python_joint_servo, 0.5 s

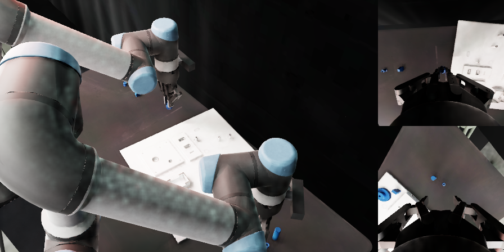R joints -215 -84 123 -129 -90 17, 445 -397 108, 0 -1 -100, -78 -63 1, 70. L joints -205 -68 105 -126 -90 -20, 573 124 94, 0 0 -100, -9 -100 0, 13. Camera 15 -612 967, 45 51 -74, 75 -66 0
right.servo_j([-3.749, -1.465, 2.151, -2.258, -1.578, 0.289])
right.gripper.move(0.070)
left.servo_j([-3.584, -1.189, 1.828, -2.206, -1.576, -0.351])
left.gripper.move(0.013)

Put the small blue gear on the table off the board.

left.servo_j([-3.275, -1.423, 2.243, -2.386, -1.574, -0.043])
left.gripper.move(0.000)
